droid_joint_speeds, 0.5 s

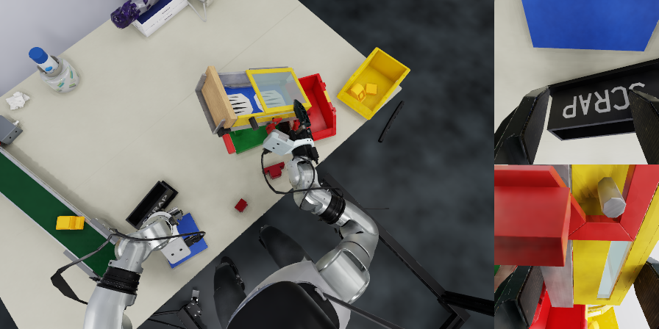R joints -5 -40 3 -27 -23 52 -3, 333 -310 133, 92 -39 -8, -11 -44 89, 63. L joints -90 53 -82 2 31 -40 -60, 309 87 61, 27 -3 -96, 11 99 0, 59. Camera 136 -33 823, 21 -16 -96, -60 -80 0

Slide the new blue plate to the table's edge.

[-0.06, 0.08, 0.13, -0.11, -0.12, 0.29, -0.05, 0.74, 0.00, 0.00, 0.00, 0.00, 0.00, 0.00, 0.00, 0.27]
